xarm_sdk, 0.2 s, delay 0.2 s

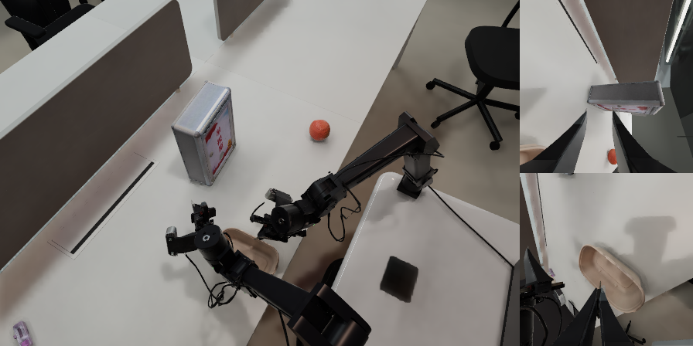R 285 140 114, 51 30 -80, -68 -43 -59, 5. L 453 198 159, 85 -39 -34, 20 -36 91, 37. Camera 104 419 956, 30 -44 -85, -83 -56 0
right.set_servo_cartesian([285.2, 140.0, 114.4, -143.6, -0.7, -58.3])
right.set_gripper_position(44)
left.set_servo_cartesian([452.7, 198.1, 158.6, 110.3, -13.1, 60.5])
left.set_gripper_position(355)

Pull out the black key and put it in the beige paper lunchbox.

right.set_servo_cartesian([266.0, 157.2, 103.9, -150.9, -0.1, -55.5])
right.set_gripper_position(0)
left.set_servo_cartesian([430.5, 277.2, 170.2, 106.1, -23.8, 70.0])
left.set_gripper_position(510)
